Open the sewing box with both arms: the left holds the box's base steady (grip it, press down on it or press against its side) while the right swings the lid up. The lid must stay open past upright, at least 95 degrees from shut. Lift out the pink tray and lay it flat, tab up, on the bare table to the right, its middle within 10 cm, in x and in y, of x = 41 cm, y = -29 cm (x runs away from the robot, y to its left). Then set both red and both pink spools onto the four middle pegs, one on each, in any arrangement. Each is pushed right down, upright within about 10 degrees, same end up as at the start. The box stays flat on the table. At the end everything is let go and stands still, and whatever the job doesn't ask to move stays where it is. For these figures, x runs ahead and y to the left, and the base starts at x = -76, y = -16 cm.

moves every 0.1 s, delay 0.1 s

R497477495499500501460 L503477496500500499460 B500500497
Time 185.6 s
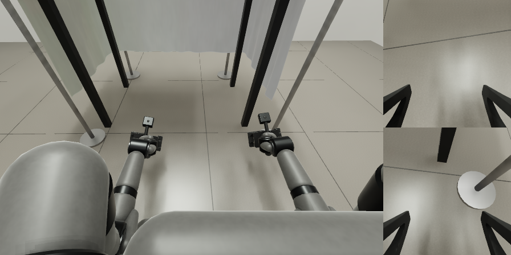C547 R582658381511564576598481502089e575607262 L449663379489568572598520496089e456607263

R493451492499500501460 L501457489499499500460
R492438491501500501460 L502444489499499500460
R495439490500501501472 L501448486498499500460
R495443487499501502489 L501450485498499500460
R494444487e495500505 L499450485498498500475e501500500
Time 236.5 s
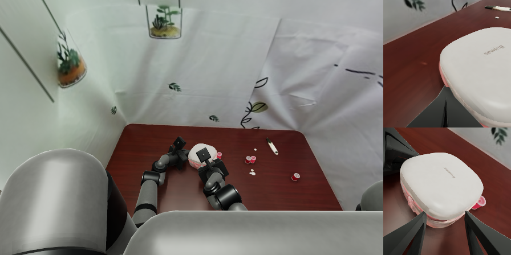C546 R516660349489556582588468534048e556611236 L499668370575534556559501419000e469607266

R504499500500503500500
R503502499
R503504498
R503504498
R503504497
R503503499
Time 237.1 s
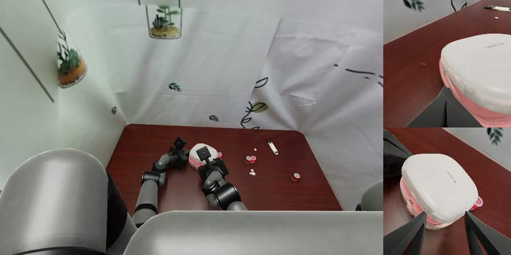C546 R516658350490556582589468532048e556611236 L499668370576534556559501419000e469607266

R502503499
R502502500
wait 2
R506493504500501500510 L500501500
R511486507500501500510
R514479511499501501512 L501501500
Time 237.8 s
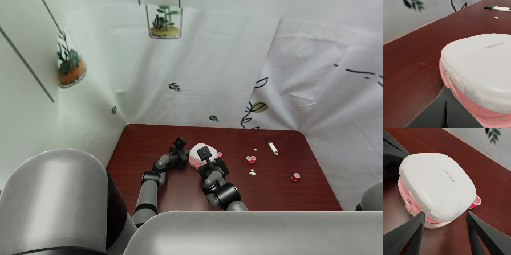C546 R518656351491556583590468531056e556611237 L499668370576534556559501419000e469607266

R516478512498501501507e495501501
R516473519498502502500e491502506
R516472521498503504500
R508484513498502503500
R512485519498503503500
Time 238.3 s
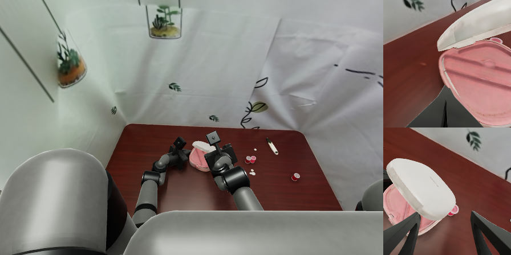C546 R525646357492559580592473529063e554611239 L499668370576534556559501419000e469607266

R513485523496503505500 L501501499
R512486520498503504500
R509489519499502503500 L501502499
R510495518497502503500
R513496519497502503500
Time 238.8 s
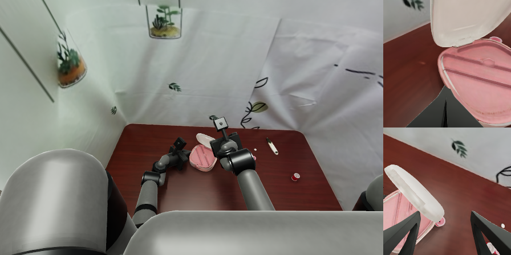C546 R531640366493563578595480525063e553611248 L500669370576534556559501419000e469607266

R507493515
R504498511499501502500
R505503509 L501500500
R505501509498501502500
R503500509
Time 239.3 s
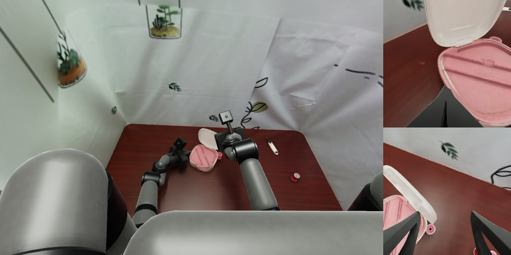C546 R535639371493563577596482523063e552610253 L500669370576534556559501419000e469607266

R503500508
R504501507
R504500507499500501500
R503500507
R501499505
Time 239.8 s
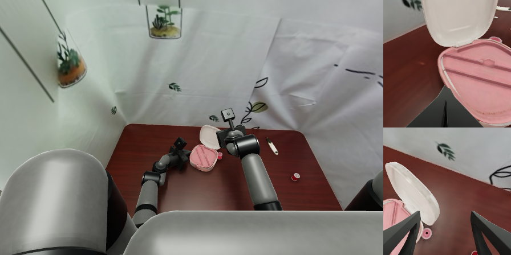C546 R537639375493564576596483522063e552609256 L500669370576534556559501419000e469607266

hold
hold
hold
hold
hold
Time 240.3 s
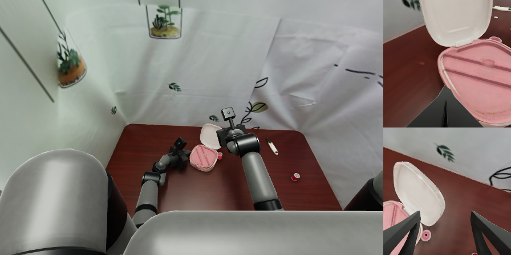C546 R537639375493564576596484523063e552609257 L500669370576534556559501419000e469607265

hold
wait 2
R489509493494500501460 L489496494
R477516486487500501460 L478491488
R478512489490499501473 L479495487
R478509490491499501494 L479497488494496503500
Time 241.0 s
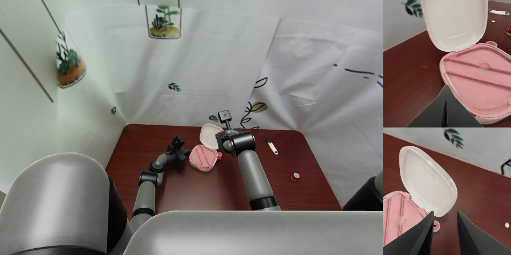C546 R530644371490574567596490525019e549608259 L496664368576533556558503419000e469609260

R478515486488499500500 L476491490491492506500
R479512489491499500500 L482489493495494505500
R479510491491499500500 L486494494493493506500
R477514487487500499500 L485494496490490508500
R479510490490499500500 L490492497493493506500
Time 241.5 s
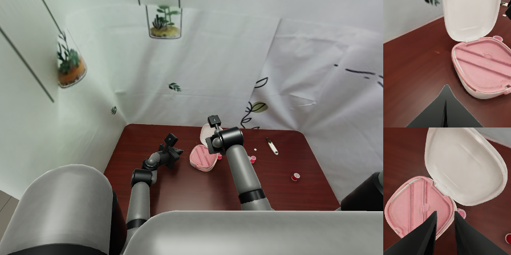C546 R521652364489586549596496527021e545607263 L487660365563549560570498428000e469611250

R484513495494499500500 L491492499494493506500
R489520496494499500500 L489493499492492506500
R489524495493500500500 L491490499493493506500
R496512499497501499500 L489490500493492506500
R498500504 L490490499492491506500
